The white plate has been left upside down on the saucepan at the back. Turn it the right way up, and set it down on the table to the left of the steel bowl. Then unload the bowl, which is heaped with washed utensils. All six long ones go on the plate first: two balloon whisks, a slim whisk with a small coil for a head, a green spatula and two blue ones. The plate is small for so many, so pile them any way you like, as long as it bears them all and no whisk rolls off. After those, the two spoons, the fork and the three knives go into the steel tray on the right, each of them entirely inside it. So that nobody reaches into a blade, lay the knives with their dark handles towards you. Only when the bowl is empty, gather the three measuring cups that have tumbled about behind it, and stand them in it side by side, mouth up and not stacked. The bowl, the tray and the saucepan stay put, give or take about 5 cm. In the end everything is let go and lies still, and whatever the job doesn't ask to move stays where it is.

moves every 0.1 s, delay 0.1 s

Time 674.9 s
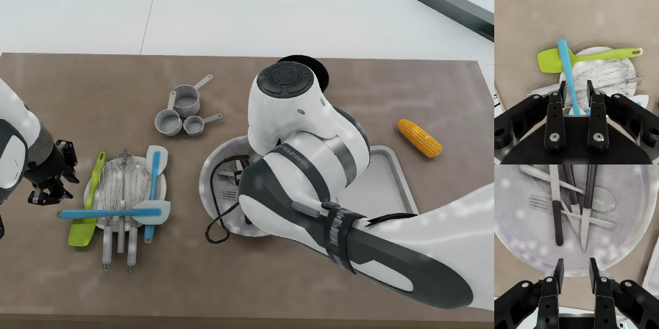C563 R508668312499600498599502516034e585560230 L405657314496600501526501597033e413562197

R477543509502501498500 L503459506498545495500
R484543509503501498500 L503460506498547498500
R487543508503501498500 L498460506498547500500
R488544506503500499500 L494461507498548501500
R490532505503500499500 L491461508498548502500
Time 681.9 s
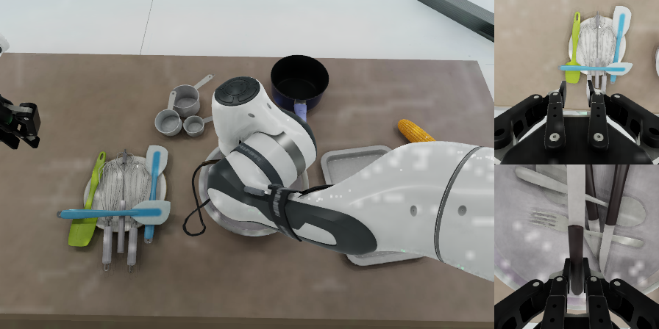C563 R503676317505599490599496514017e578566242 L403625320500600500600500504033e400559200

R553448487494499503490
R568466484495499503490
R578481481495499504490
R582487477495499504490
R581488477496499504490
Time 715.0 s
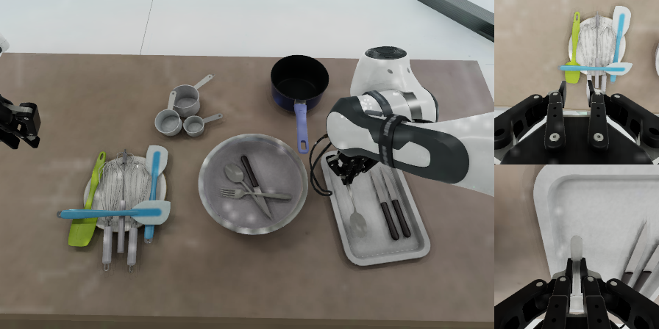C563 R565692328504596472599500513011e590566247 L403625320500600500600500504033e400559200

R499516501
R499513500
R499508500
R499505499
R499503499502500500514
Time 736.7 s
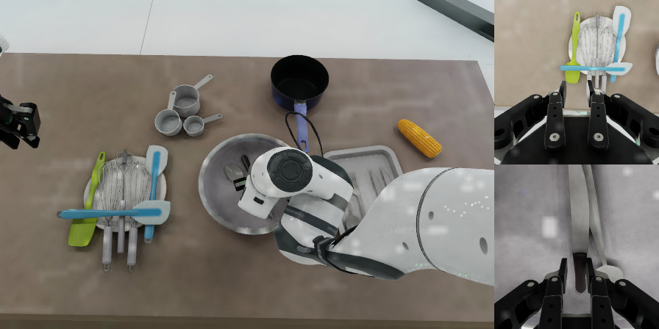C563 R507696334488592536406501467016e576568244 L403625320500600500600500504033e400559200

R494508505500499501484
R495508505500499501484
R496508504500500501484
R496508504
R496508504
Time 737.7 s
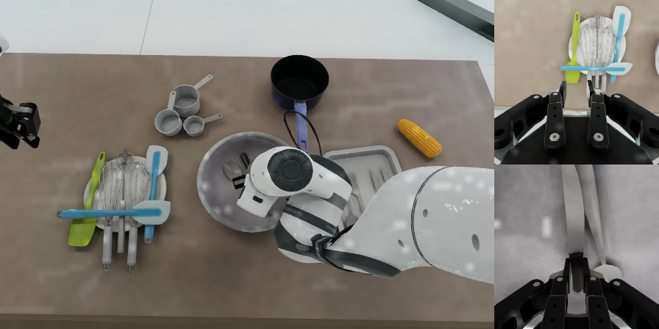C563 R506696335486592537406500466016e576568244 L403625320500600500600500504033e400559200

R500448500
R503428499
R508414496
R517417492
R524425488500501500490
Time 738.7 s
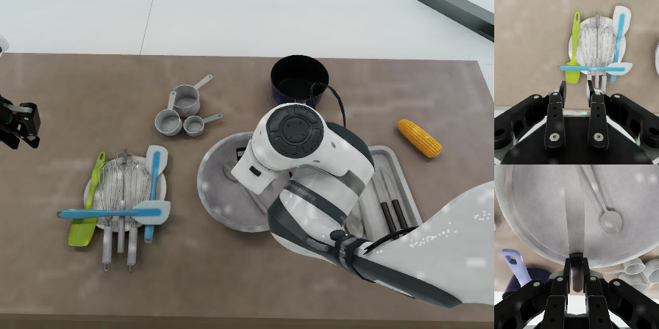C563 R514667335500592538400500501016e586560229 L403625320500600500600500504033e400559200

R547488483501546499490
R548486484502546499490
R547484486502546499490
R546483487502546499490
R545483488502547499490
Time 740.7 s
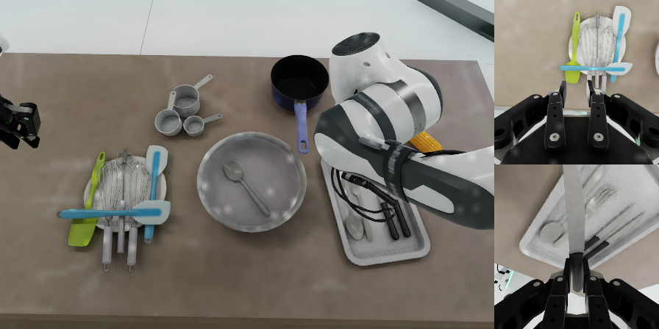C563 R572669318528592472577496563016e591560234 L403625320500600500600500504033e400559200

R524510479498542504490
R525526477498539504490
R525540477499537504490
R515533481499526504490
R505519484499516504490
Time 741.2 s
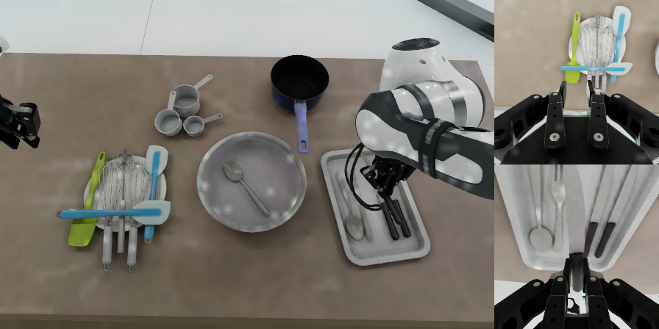C563 R585680314512592462598496520016e594560235 L403625320500600500600500504033e400559200

R494504488499508504490
R489495491500504505490
R488492492500503505490
R489492492500502505490
R492492492500502504490
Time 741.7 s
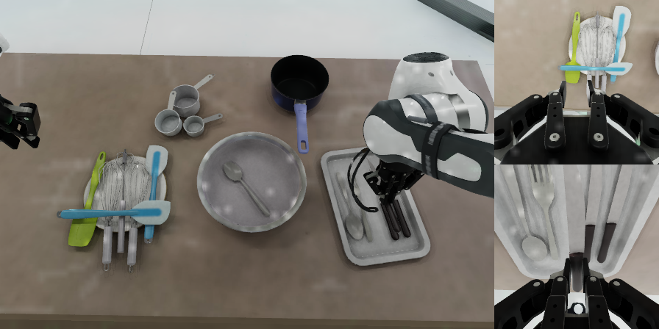C563 R584683312508592461599498514016e595561236 L403625320500600500600500504033e400559200

R496493493
R500494493
R502496494
R501498495
R500500497
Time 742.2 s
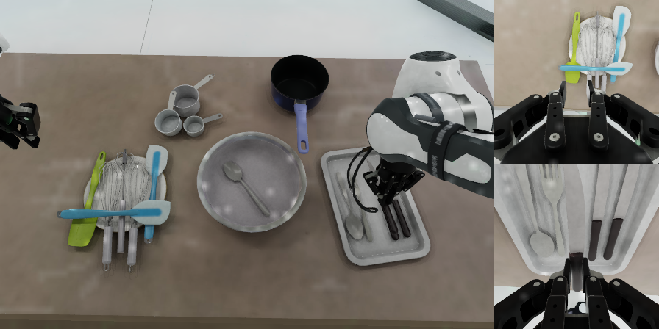C563 R583681311505592461599500512016e596560234 L403625320500600500600500504033e400559200

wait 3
R500501502
R500501502
R500501502
R500501502
R500501502
R500501502
R500501502
R500501502
R500501502
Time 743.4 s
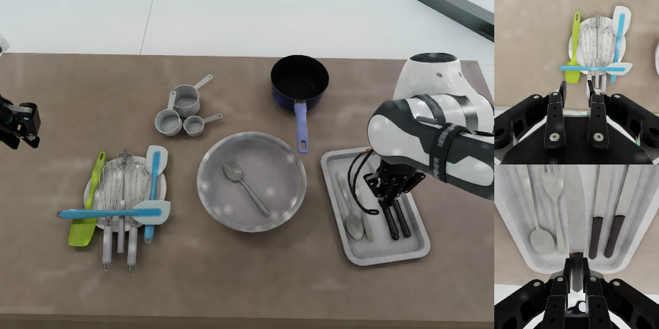C563 R583681310505592461599500513016e596560234 L403625320500600500600500504033e400559200

R500501502
R500512503
R500523503
R500529503
R500531503
R501526502
R501521501
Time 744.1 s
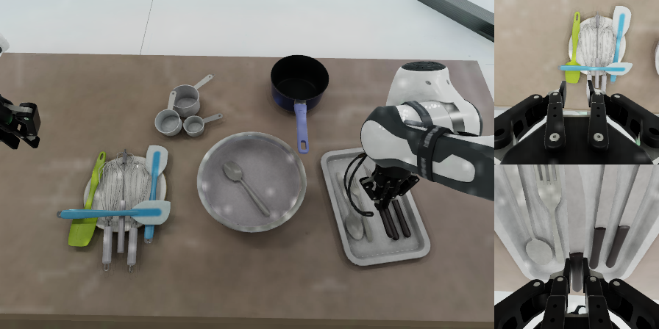C563 R583689311506591459599500513016e594561238 L403625320500600500600500504033e400559200

R500516501
R500514500
R501510500
R501507499
R501504499502500501514
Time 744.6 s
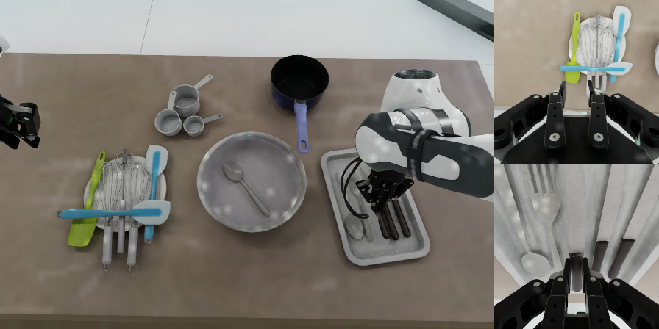C563 R583693311506591459599500513016e594563242 L403625320500600500600500504033e400559200

R501503499502500501510
R501503499502500501510
R501503499
R501503499
R501501498
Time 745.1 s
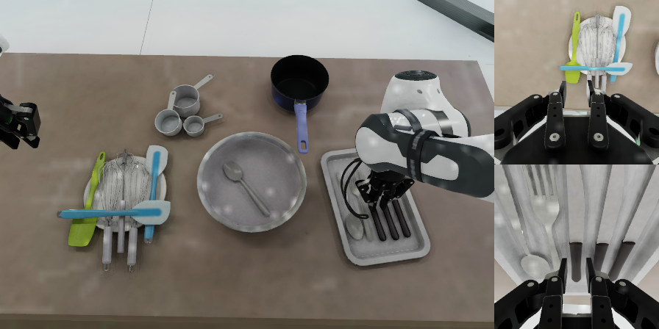C563 R583694311505591460599500513026e594563242 L403625320500600500600500504033e400559200

R500500498
R500498498
R500497499
R500497499
R500497499
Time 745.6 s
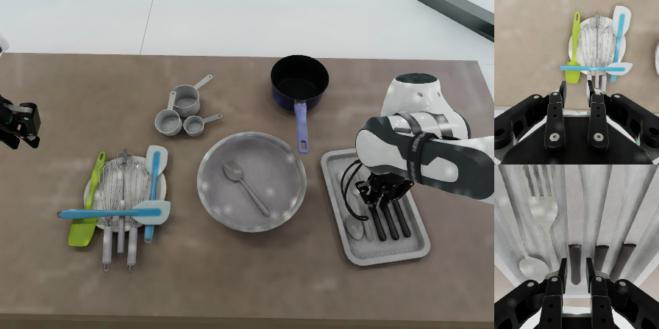C563 R583694311505592460599500513026e594562240 L403625320500600500600500504033e400559200

R497475499505499501500
R495453500509498501500
R486436501522496504500
R479426499533494506500
R465436495532491505500
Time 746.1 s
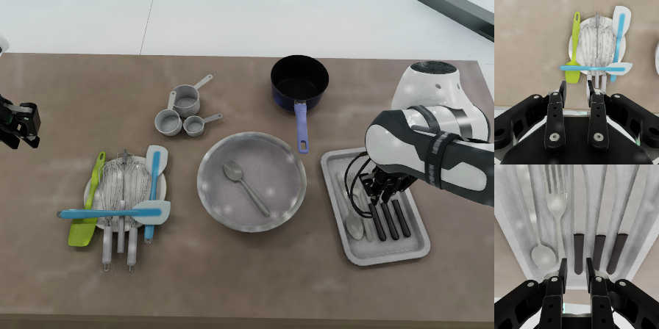C563 R580680315501597476599503515026e597559229 L403625320500600500600500504033e400559200

R455449489527489503500
R444472491517487500500
R436490498509486497500
R430502505504486496500
R427507510501486495500
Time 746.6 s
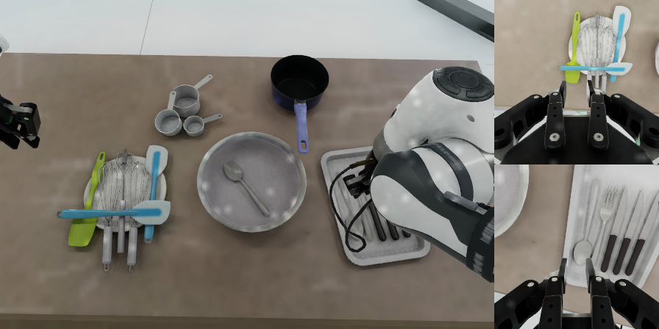C563 R558665311496600500595503532026e601556209 L403625320500600500600500504033e400559200

R423507514500486496500
R421507517499486496500
R418507518499486496500
R417507517499486496500
R422513516499486496500
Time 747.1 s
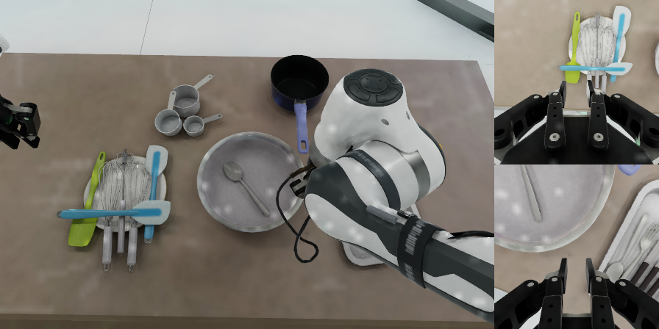C563 R531666313497600501586502550026e594557218 L403625320500600500600500504033e400559200

R429519515499487496500
R447531514499491496500
R462540514500494495500
R476547514500497496500
R483551512501499496500
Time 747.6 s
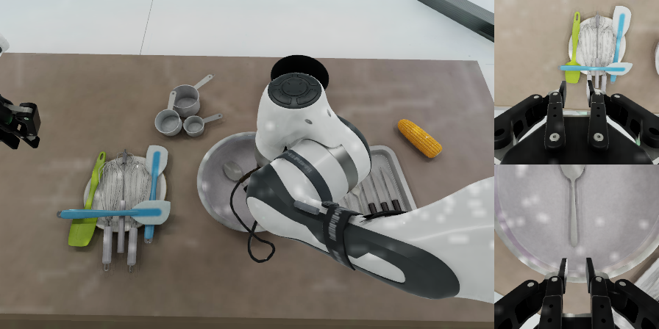C563 R513675315497600499580503560026e585560231 L403625320500600500600500504033e400559200

R486552510501499496500
R486552508502500496500
R488538506502500496500
R491525505502500496500
R493513505502500497500
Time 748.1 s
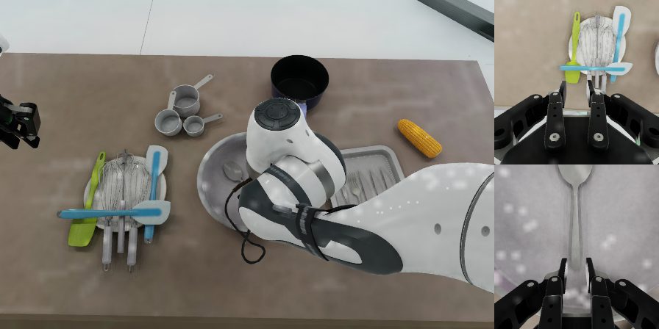C563 R510690316497600498580503560026e580564239 L403625320500600500600500504033e400559200

R494506505502500497500
R494504505502500497500
R495505505502500497500
R494505505
R495505504
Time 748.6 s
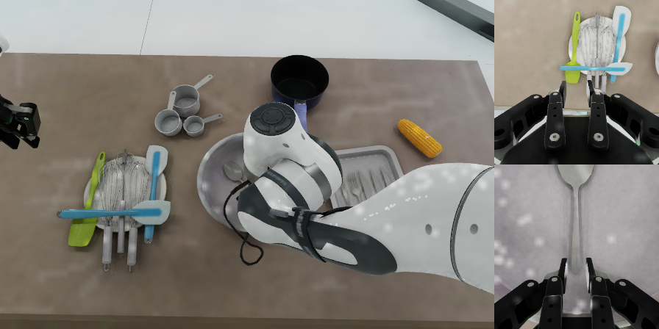C563 R510690317499600500580501560026e579565240 L403625320500600500600500504033e400559200

R497504504
R499503503
R501501502
hold
R502498499
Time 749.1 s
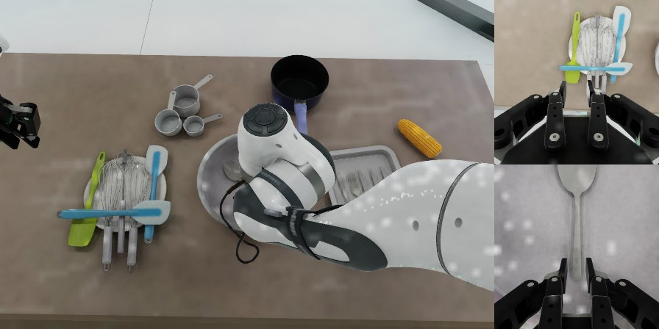C563 R509692318500600500580500560026e577566241 L403625320500600500600500504033e400559200

R501498498
R501498498
R501498498
R502498498
R502498499
R502498499
R501498499
R501498499
R501498499
R501498499
R501498499
hold
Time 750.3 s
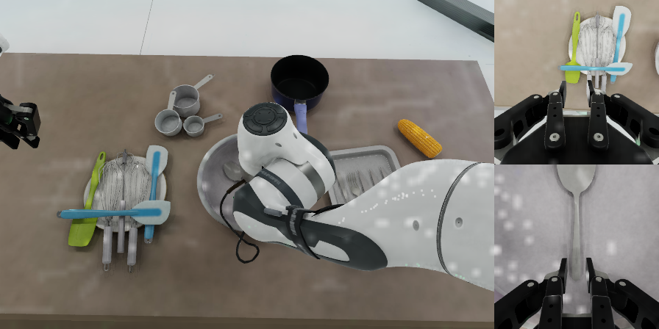C563 R509691318500600500580500560026e577566241 L403625320500600500600500504033e400559200

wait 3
R501501499
R499507500
R498512501
R498516501
R497518503
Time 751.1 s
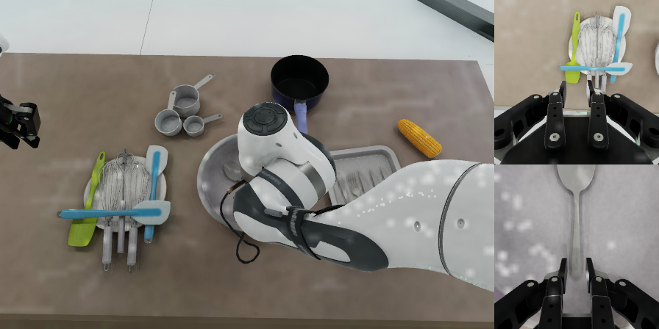C563 R509692317501600500580500560026e577566241 L403625320500600500600500504033e400559200

R497520504
R496521505
R495521505
R495521504
R495517504
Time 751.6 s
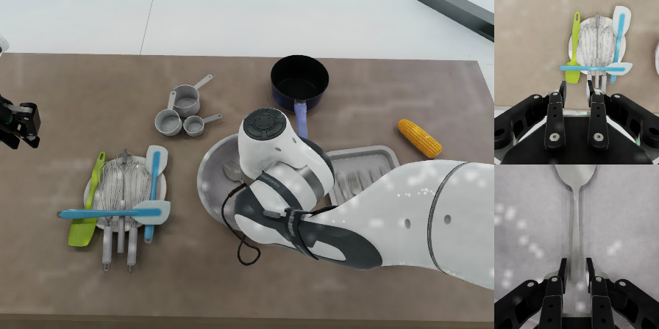C563 R510696317501600499580500560026e576567243 L403625320500600500600500504033e400559200

R496513504
R496510504
R496508504
R496508504501500501474
R496508504501500501474
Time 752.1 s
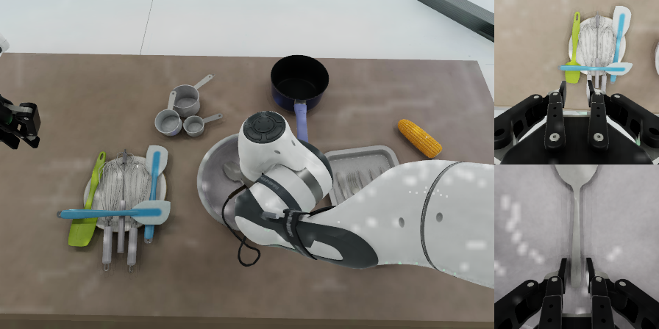C563 R509697317501600499580500560024e576567244 L403625320500600500600500504033e400559200

R496507504501501501476
R497505503500501500489
R497505503500501500489
R498505502500500500489
R498505502
R498505502
R498505502
R498505502
R498495502
R498486502
R498467502497500498490
R498449501495500496490
R500431500494500495490
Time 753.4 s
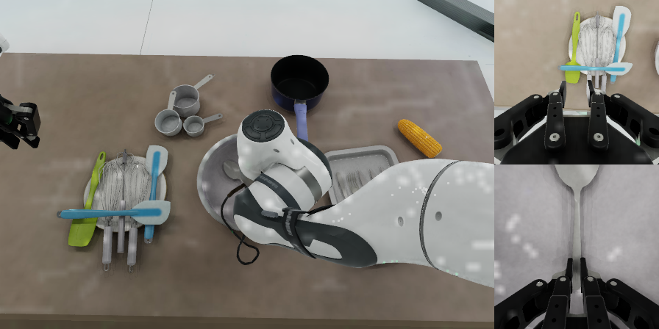C563 R509694318503600498580499560011e576567243 L403625320500600500600500504033e400559200

R501420498493500496490
R510418493495501498490
R518420489496501500490
R538441484496507502490
R555459479496512503490
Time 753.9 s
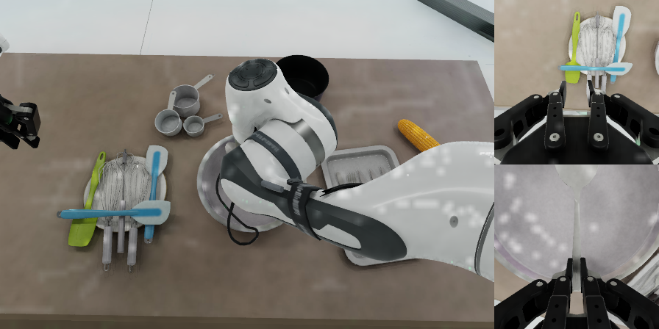C563 R513669320509600495581496558011e581563236 L403625320500600500600500504033e400559200

R568478475496516503490
R576489471497518503490
R577494468497518504490
R574496468498518505490
R572498469499519505490
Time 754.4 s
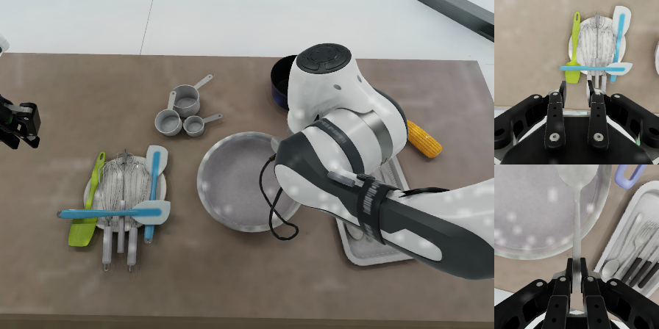C563 R540666316509599492591495540011e591558225 L403625320500600500600500504033e400559200

R570500469500519505490
R567508470500519506490
R564515472500518506490
R555531474500515505490
R545543477500511505490
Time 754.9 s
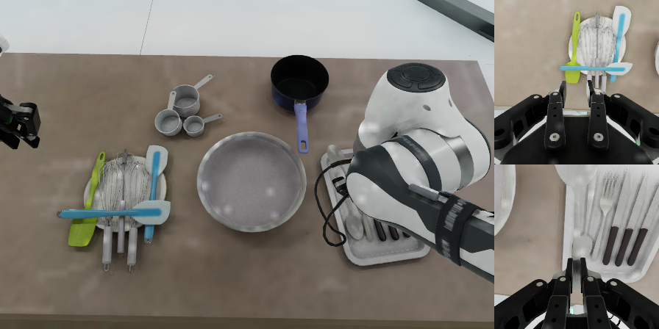C563 R567672309506599490598496519011e600556214 L403625320500600500600500504033e400559200

R526533481500507504490
R512518485500503504490
R503503491500501503490
R499495495501501503490
R499494496501501503490
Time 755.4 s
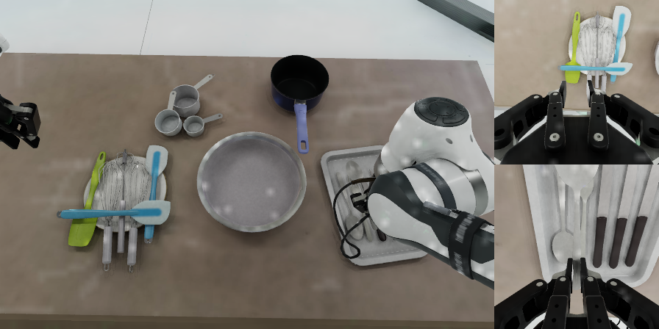C563 R573681305504599490599497514011e601556213 L403625320500600500600500504033e400559200

R499494496500501503490
R499494495
R499495495
R499496494
R499498495
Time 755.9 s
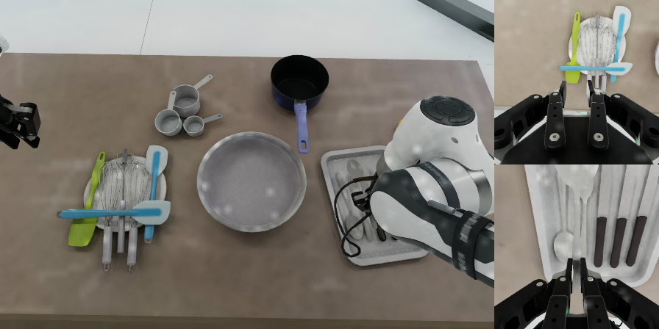C563 R573680305502600491599499512011e601556211 L403625320500600500600500504033e400559200

R500499496
R500500498
hold
hold
hold
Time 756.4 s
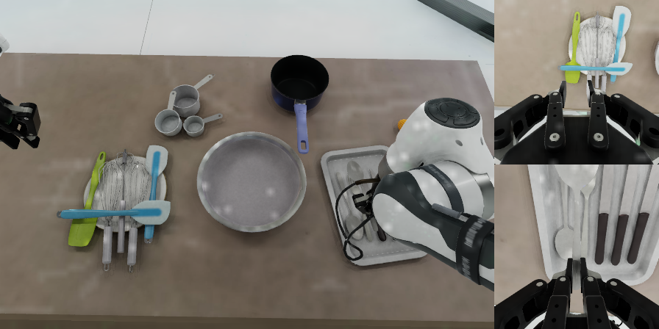C563 R573680304501600491599500513011e601556210 L403625320500600500600500504033e400559201

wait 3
R500514502 L509514515503501497500
R500527502 L518528531507501493500
R500534502 L525541543510501490495
R499538503 L528550546510502489495
R499533504 L528551546510502489495
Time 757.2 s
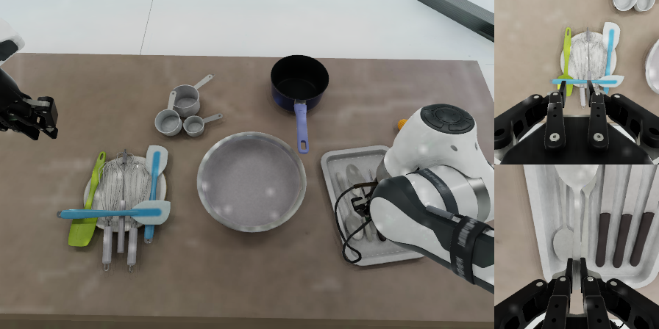C563 R573685303501599490599500513011e601556213 L409633331507599509600492504028e400559206

R499527505 L528550546511503489500
R499522505 L527547546509504490500
R498519505 L526546546507504492500
R498515504 L526546547504503495500
R498512504 L527546549502503497500
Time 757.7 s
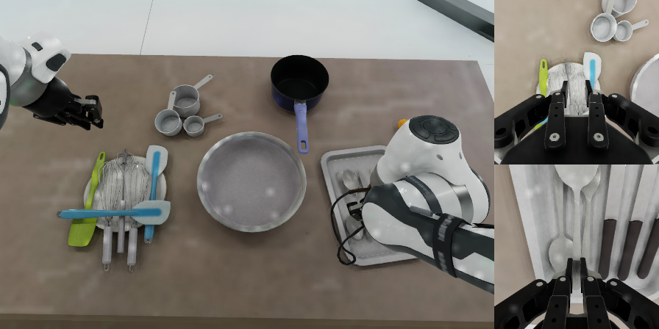C563 R573692303502599489599500513011e599556217 L420651348518596520598481501028e399558221

R498509504502499500514 L529545552501503498500
R498508504502499500510 L530544555501503498500
R499485503501499500510 L529545553500502498495
R499462503 L526546550500501499495
R502440504503500501500 L520544541
